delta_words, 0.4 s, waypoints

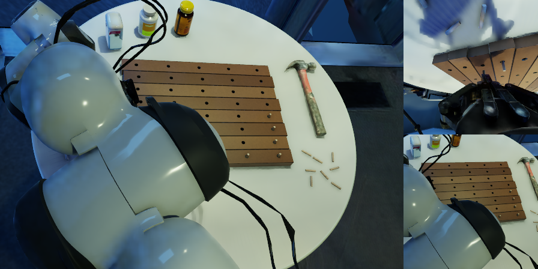R 17 789 480, 69 70 -16, 22 0 97, 4. Camera 850, 19 85 49, 98 -21 0

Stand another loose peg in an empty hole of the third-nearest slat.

R left 2 down 5 near 1 tipaway 0 close 4
